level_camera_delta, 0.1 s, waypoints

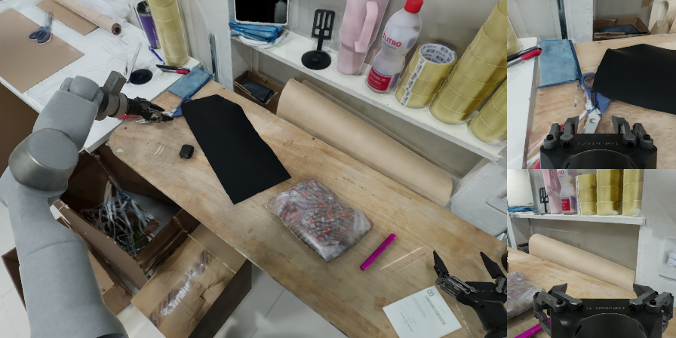R 450 684 238, 1 26 97, 100 3 -1, 102. L -296 798 758, 52 71 47, 67 0 -74, 53. Camera 820, 0 83 55, 100 0 0

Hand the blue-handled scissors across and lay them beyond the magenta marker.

L508511504500501500499
